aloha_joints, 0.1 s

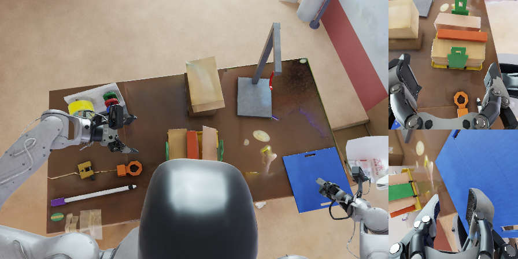R joints -117 -32 112 -81 20 -15 50, 342 -478 74, 62 48 -62, -23 -64 -73, 41. L joints 24 -10 -18 -104 27 -53 -3, 386 206 292, 18 -87 -46, -98 -21 0, 99. Camera 74 -3 1224, 35 2 -93, 10 -99 1
[0.411, -0.170, -0.311, -1.818, 0.471, -0.918, -0.056, 0.82, -2.040, -0.566, 1.951, -1.419, 0.347, -0.259, 0.881, 0.34]

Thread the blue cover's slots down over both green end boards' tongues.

[0.411, -0.170, -0.311, -1.818, 0.471, -0.918, -0.056, 0.83, -2.147, -0.656, 2.049, -1.447, 0.393, -0.285, 0.891, 0.35]
